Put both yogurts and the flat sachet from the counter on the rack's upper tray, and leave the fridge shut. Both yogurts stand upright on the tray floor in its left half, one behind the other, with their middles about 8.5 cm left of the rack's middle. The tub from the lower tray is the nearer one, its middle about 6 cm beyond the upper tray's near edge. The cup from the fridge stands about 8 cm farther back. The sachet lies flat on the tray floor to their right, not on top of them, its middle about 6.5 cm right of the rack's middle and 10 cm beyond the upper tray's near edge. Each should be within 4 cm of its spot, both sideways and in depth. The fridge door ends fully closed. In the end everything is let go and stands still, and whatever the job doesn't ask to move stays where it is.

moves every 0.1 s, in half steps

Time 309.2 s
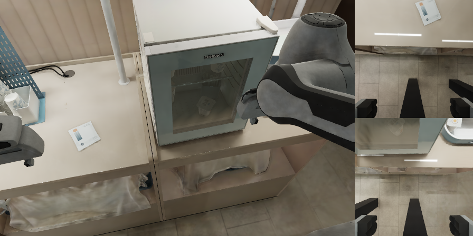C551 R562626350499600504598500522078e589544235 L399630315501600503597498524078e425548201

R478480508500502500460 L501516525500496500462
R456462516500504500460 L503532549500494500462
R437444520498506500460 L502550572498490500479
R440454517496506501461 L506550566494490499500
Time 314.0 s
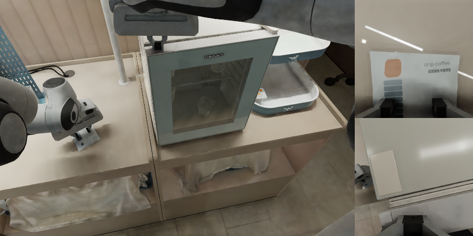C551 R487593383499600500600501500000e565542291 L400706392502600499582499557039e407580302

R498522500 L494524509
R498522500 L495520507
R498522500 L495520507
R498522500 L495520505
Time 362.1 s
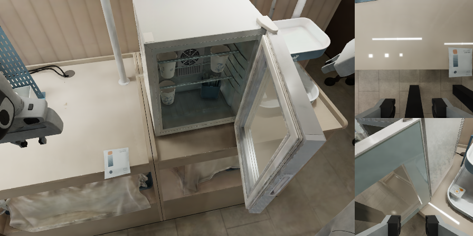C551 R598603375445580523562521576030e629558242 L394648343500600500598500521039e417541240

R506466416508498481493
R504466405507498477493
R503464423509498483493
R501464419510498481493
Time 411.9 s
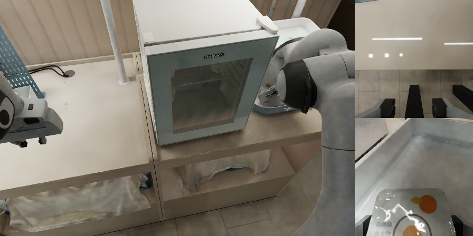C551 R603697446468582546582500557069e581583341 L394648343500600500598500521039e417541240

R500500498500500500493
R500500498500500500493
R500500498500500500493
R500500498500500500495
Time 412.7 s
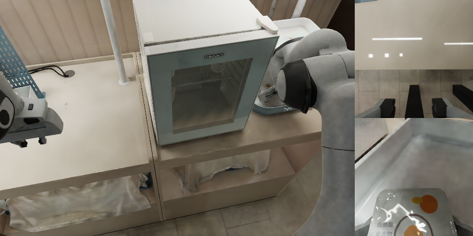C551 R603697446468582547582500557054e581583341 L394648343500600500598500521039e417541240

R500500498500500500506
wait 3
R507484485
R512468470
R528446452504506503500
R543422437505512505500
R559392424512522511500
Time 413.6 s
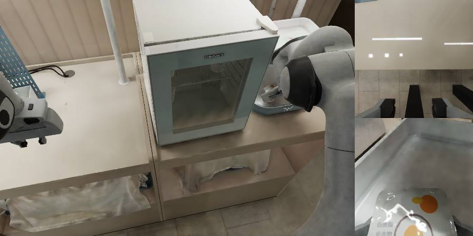C551 R608694442470583548585500553054e582579339 L394648343500600500598500521039e417541240

R571372418518528514500
R554350421518522514500
R530338426514514513500
R500328439510506510500
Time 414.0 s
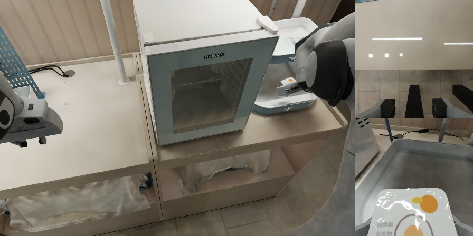C551 R618675434474578557591500542054e585565329 L394648343500600500598500521039e417541240

R480326445506498509500
R469328447500494510500
R467332447500494510500
R469336451498494510500
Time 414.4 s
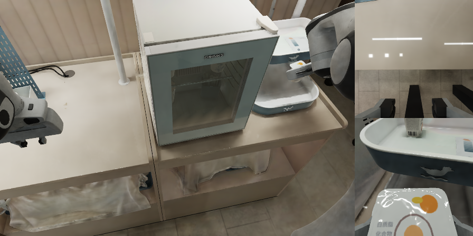C551 R616650431472577558590501544054e585552315 L394648343500600500598500521039e417541240

R470340455498492508500
R459358492497492506500
R450378527495494503500
R446422557494496501500
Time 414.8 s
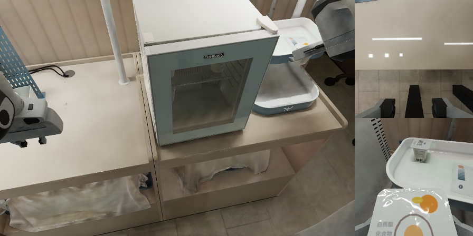C551 R611629431470577556589502546054e585546305 L394648343500600500598500521039e417541240

R450456578492496498500
R458484590493498497500
R477500575493498497500
R481510580493498497500
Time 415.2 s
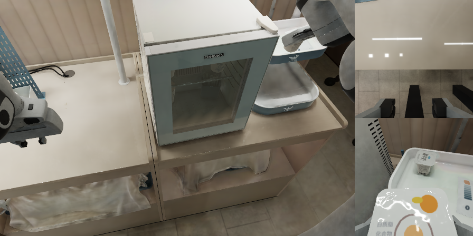C551 R604625442471579554588501547054e582548310 L394648343500600500598500521039e417541240

R480510584493498497500
R476504593493498497500
R479500575494498497500
R482520570
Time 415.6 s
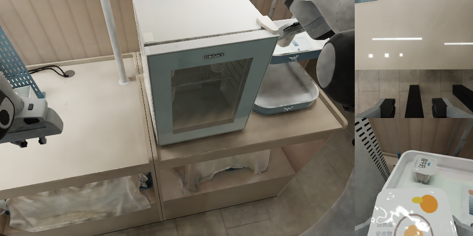C551 R601626451472581551588501547054e580554317 L394648343500600500598500521039e417541240

R484542564496500497500
R491538547
R493548537
R497546528
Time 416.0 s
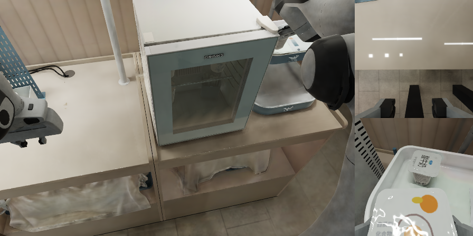C551 R599635458474583549588500547054e579560325 L394648343500600500598500521039e417541240

R500542522
R501526518
R503520517
R503514517503500505500
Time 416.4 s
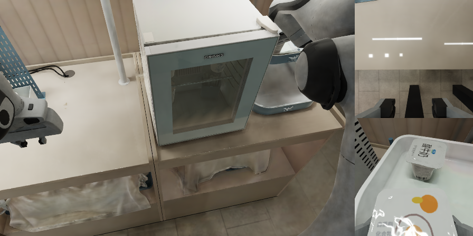C551 R598641459475584548588499547054e579563328 L394648343500600500598500521039e417541240

R503512517505498505500
R501512516505498505500
R501512516505498505500
R501512515505498505500
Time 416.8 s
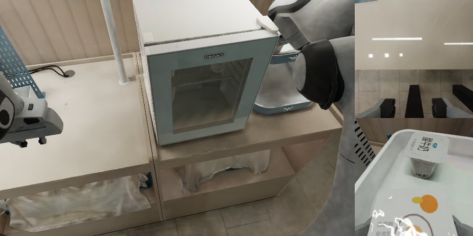C551 R598644460475584548589500547054e579565329 L394648343500600500598500521039e417541240

R501510515505498505500
R501510515507498503500
R501504515507498503500
R502502513506498503500
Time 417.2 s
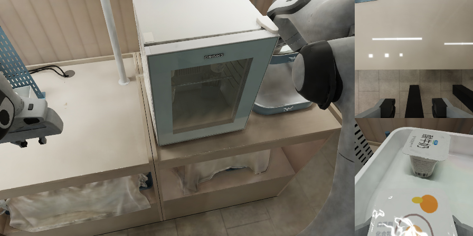C551 R598646460475584548589500546054e579566330 L394648343500600500598500521039e417541240

R502502511505498505500
R502502511503498505500
R502502511503498505500
R502502511504498503500
R502502509
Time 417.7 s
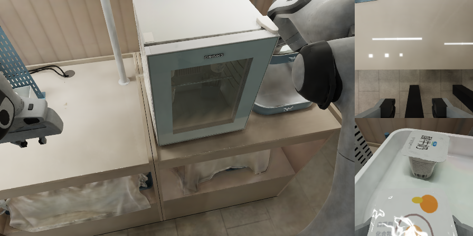C551 R598646461474583549589500546054e579566330 L394648343500600500598500521039e417541240

R501502506
hold
hold
hold
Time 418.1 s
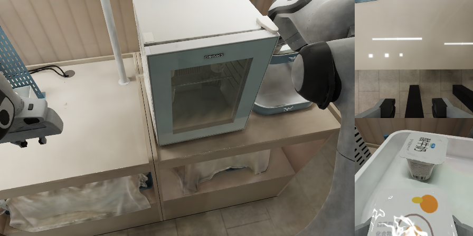C551 R599646462474583550588500547054e579567331 L394648343500600500598500521039e417541240

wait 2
R498502498500500502524
R498500498500500502524
R500500498500500500515
R500494498
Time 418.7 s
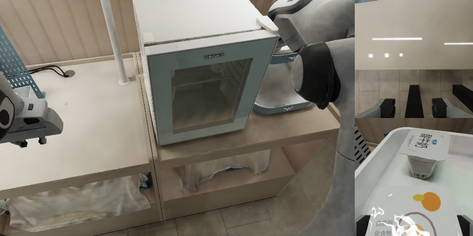C551 R598647462473583549588500547078e579567331 L394648343500600500598500521039e417541240

R500492500
R500490500
R500492498
R500494498
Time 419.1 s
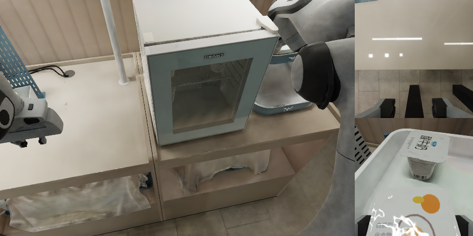C551 R598647462473583550588500547077e579567331 L394648343500600500598500521039e417541240

R501494496
R501496496
R507470483
R514446472
R520424459
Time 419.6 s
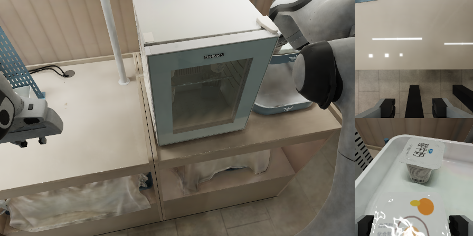C551 R599642462473582551588499547077e580565329 L394648343500600500598500521039e417541240

R523416445
R527414432494502501500
R529414424492504500500
R537408411490514500500
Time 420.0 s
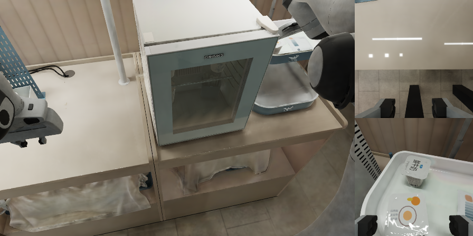C551 R605628457473581553589499546077e581558322 L394648343500600500598500521039e417541240

R546400401488524498500
R549394393486530497500
R548392389486532499500
R527430414490524500500
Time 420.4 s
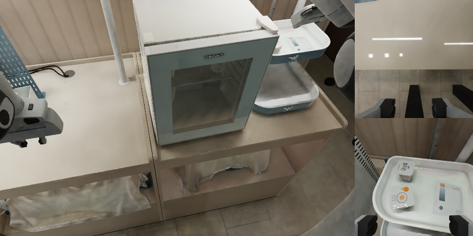C551 R614610446482583553594499534077e583549310 L394648343500600500598500521039e417541240

R508468438491514502500
R495504462492506500500
R492522478492504498500
R495524485492504498500
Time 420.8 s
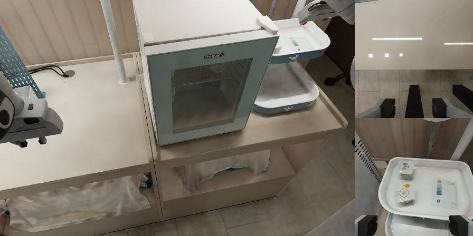C551 R614606441482583553595501531077e583546304 L394648343500600500598500521039e417541240

R496518487493504497500
R500510492494504497500
R501502494
hold
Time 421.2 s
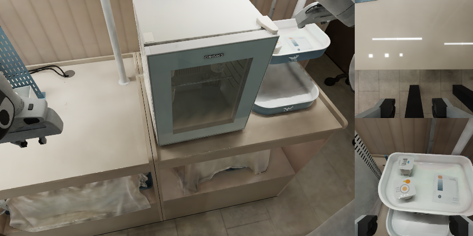C551 R614608440484585551596500530077e583545304 L394648343500600500598500521039e417541240

R502498498
hold
hold
hold
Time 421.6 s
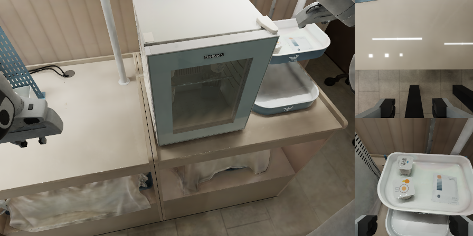C551 R614608440484585551596500529077e583545304 L394648343500600500598500521039e417541240

hold
hold
hold
hold
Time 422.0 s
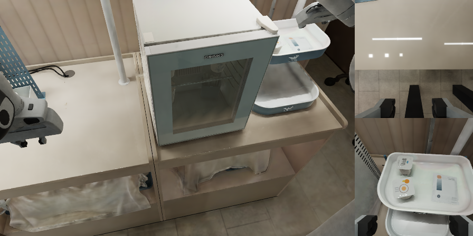C551 R614608440484585551596500529077e583545304 L394648343500600500598500521039e417541240

hold
hold
hold
hold
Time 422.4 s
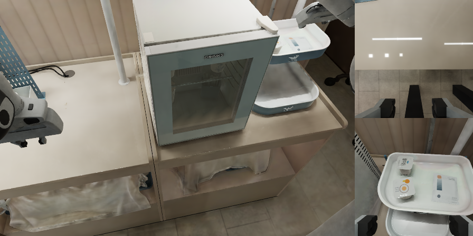C551 R614608440484585551596500529077e583545304 L394648343500600500598500521039e417541240

hold
hold
hold
hold
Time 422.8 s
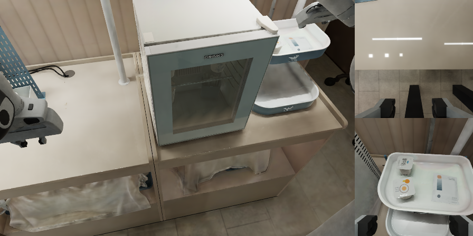C551 R614608440484585551596500529077e583545304 L394648343500600500598500521039e417541240

done
